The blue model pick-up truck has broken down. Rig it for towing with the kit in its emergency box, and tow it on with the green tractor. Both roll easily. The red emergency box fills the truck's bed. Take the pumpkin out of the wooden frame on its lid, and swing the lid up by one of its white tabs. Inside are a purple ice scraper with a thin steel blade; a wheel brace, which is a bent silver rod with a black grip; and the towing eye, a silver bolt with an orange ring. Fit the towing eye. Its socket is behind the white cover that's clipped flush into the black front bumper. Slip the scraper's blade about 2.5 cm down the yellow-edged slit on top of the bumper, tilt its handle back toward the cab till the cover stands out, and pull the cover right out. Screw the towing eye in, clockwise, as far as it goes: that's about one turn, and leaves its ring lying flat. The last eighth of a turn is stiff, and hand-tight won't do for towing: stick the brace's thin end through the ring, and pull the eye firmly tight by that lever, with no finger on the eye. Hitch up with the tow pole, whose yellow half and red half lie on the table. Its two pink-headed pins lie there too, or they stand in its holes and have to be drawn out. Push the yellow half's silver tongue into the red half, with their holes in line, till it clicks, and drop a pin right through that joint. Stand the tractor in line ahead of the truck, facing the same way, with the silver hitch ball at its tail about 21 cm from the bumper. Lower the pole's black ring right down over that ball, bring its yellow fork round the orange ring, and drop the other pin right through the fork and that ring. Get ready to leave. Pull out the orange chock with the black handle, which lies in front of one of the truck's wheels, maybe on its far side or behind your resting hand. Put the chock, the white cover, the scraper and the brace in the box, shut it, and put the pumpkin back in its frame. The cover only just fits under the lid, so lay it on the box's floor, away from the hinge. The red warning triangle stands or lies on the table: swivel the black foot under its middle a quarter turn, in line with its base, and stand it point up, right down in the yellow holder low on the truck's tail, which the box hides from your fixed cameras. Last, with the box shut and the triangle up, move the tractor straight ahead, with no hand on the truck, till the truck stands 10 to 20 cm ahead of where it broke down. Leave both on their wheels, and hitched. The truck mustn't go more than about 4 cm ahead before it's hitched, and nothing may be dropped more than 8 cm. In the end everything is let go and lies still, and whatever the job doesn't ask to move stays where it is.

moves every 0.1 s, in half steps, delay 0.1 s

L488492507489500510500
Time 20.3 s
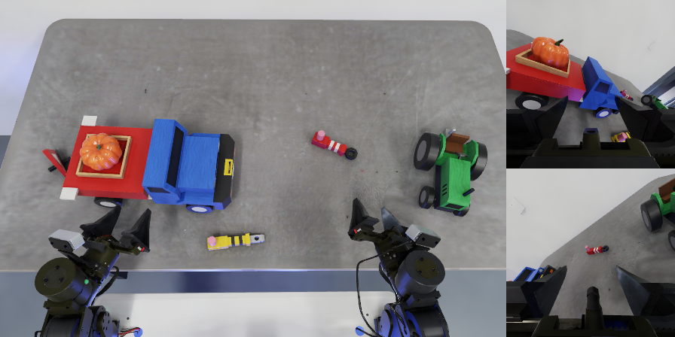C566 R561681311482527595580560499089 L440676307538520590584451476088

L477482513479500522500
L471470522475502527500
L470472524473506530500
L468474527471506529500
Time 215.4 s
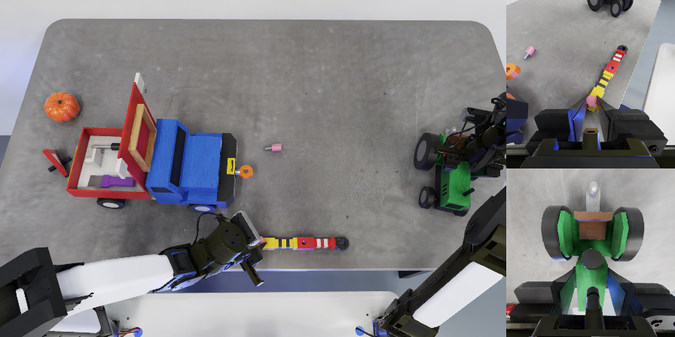C566 R617692332500600502597501477046 L507700295561571536551500414018

R499500497498502499460 L497502498499502502483
R499500497498502499460 L497502498499502502483
R499488497 L498486499
R499474497 L498470499
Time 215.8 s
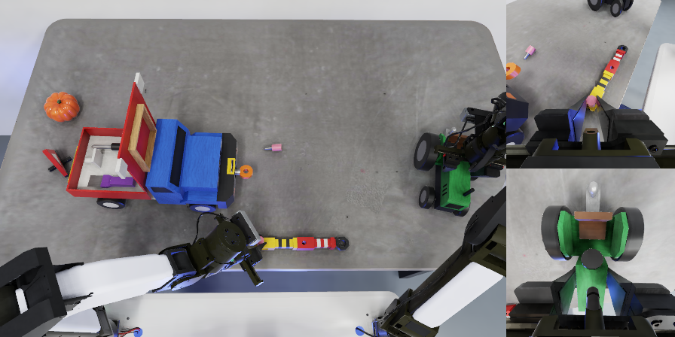C566 R617692332500600502597501477046 L507700295560571535551500414018

R501464498 L500448500
R502454501 L500440500
R503460509508498498490 L501462498
R504470512508498498490 L499490497
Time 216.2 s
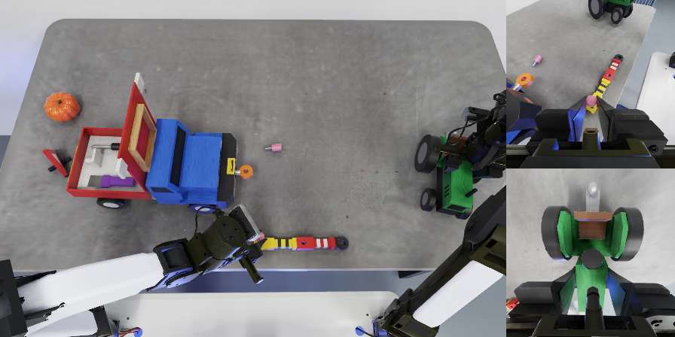C566 R617690330499600497597500476046 L507691295561571535551500414018

R502476511508498498490
R502476511508498498490
R504478512508498498490
R501478513508498498490
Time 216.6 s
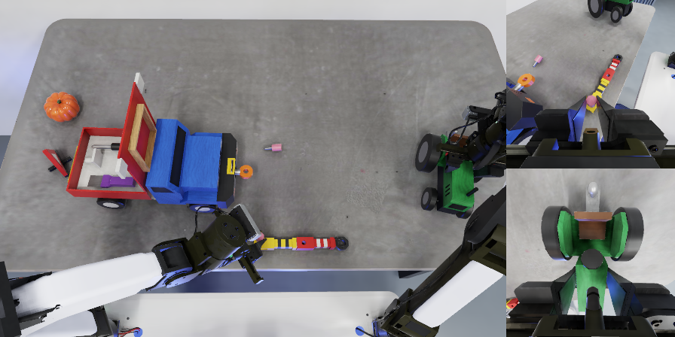C566 R617689330499600497597500476046 L507691295560572535550500414018

R501482510508498498490
R500486507
R501492506
R502498504
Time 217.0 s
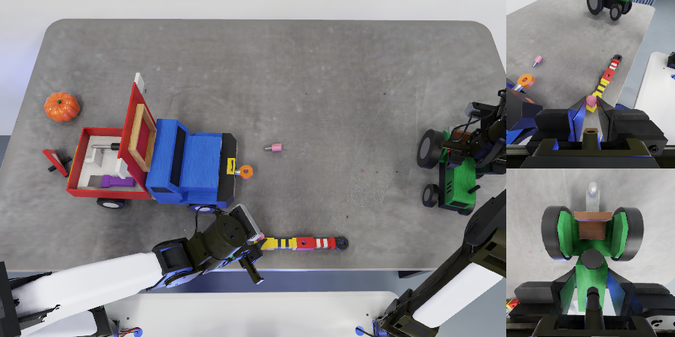C566 R617687331500600500597500476046 L507691295560572535550500414018

hold
hold
hold
hold
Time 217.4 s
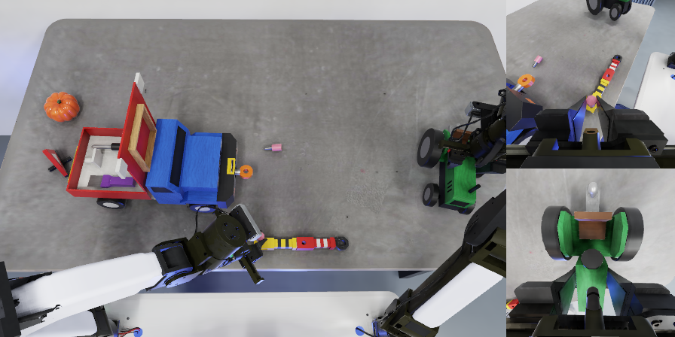C566 R617687331500600501597500476046 L507691295560572535550500414018

hold
R491500499500486500490 L529496500
R481500500499474502490 L559492501
R482500498499474502490 L552494501
R476504496497472501490 L549496501
R474504495497468501490 L561494502
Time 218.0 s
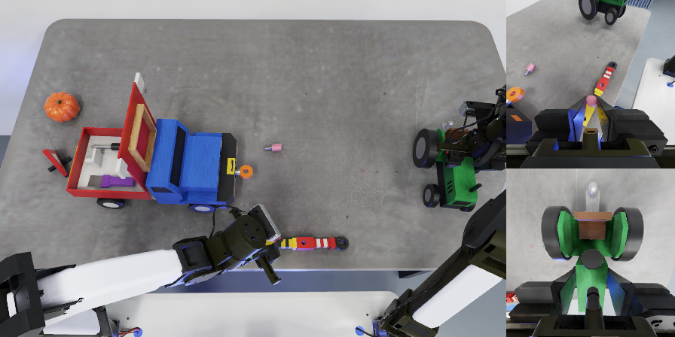C566 R615686332500600501599501489046 L517689295561572534549500413018

R482504495497474501490 L552494501
R481504497497472501490 L549496501499496502490
R476504496497468501490 L560496503
R482504495499472502490 L549498501
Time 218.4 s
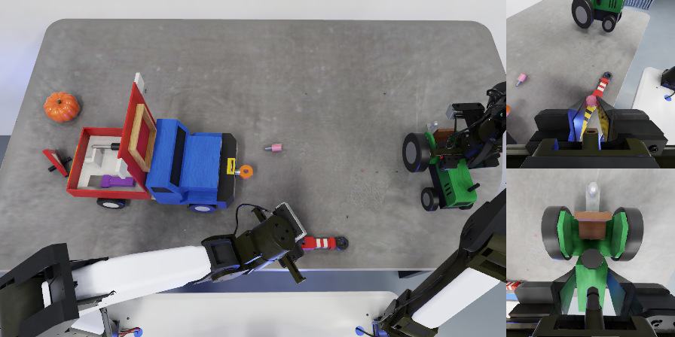C566 R611686331499600501600501508046 L529688295561572534549500413018

R477504495499470502490 L518520502
R473504497499464502490 L499538504
R470504495496458502490 L498528503
R466504497496456502490 L499512504
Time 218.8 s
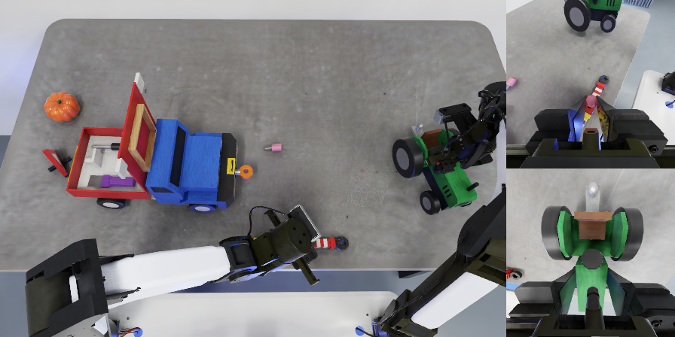C566 R608686331499600501596501528046 L533691294560573534549500413018

R468504494496456502490 L499502504
R468504491496458502490 L498502503
R468504491496458502490 L498504503
R467504492496458502490 L496504502
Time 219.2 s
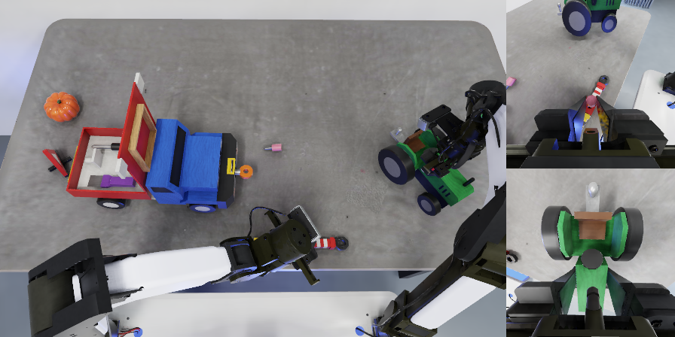C566 R602686331499600500585501553046 L533691295560572534550500413018

R468504494496456502490 L496504502
R469506492496456502490
R469506492496458502490
R468506491495458504490
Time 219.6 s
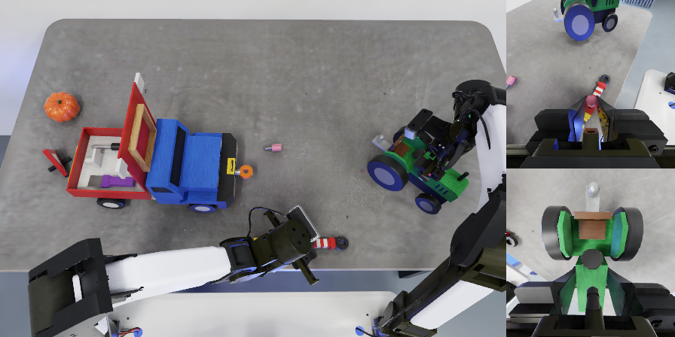C566 R597685331498600500567501574046 L533692295560572535550500414018

R467504492495456504490
R466504490495456504490
R466506487495456504490
R466506487495458504490
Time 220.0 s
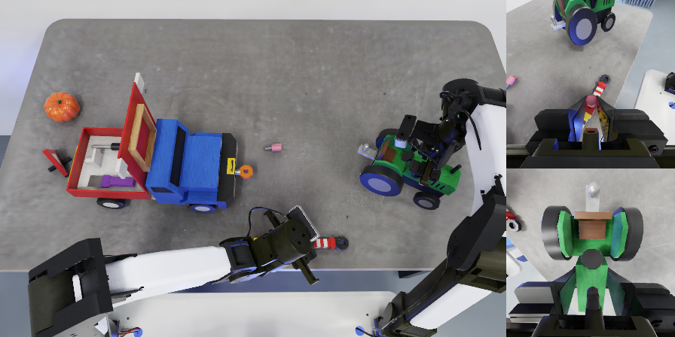C566 R592685331498600499545501589046 L533692295560572535550500414018

R464506489493458503490
R466506490493458503490
R468512486493458503490
R469520485493460503490
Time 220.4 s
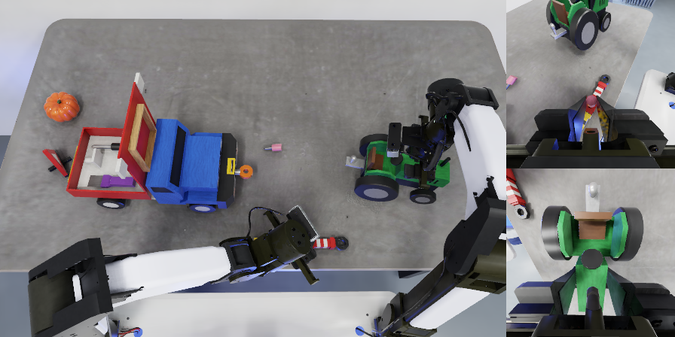C566 R587685331498600499519501598046 L533692295560572535550500414018

R480532487493476503490
R489540488495490504490
R494530491495498504490
R494516491495498504490
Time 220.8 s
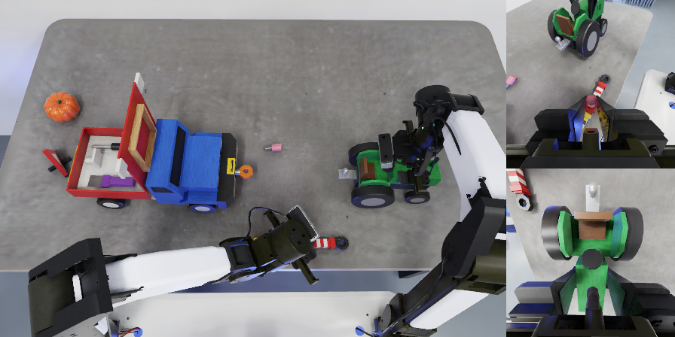C566 R584690330498600498505502600046 L533692295560572535550500414018

R495508489493500503523
R493510488493500503523
R494510487493500503519
R496520481489500502500
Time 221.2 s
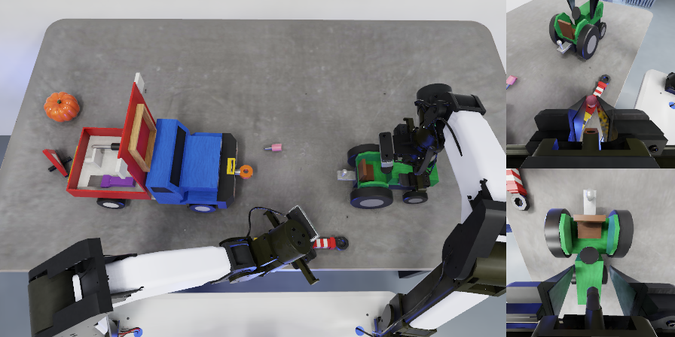C566 R584689332498600501505499600066 L533692295560572535550500414018

R497518483489500502500
R498512489492500502500
R498506492
R499484497
